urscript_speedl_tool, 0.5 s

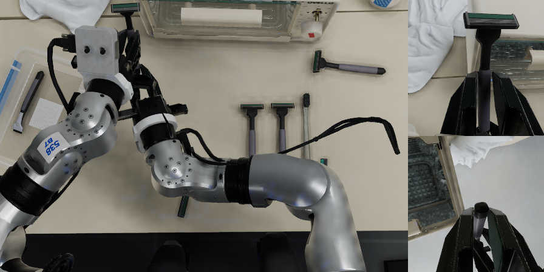R -128 717 219, -32 23 92, -94 -21 -28, 12. L -132 671 258, 20 43 88, 98 -13 -16, 13. Camera 842, -4 99 17, 100 4 0

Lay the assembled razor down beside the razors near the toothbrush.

speedl(in_tool([0.000, 0.001, 0.000, -0.01, 0.00, 0.00]), a=5) # right
rq_move(255) # right
speedl(in_tool([-0.002, 0.005, -0.001, -0.01, 0.00, 0.00]), a=5) # left
rq_move(173) # left
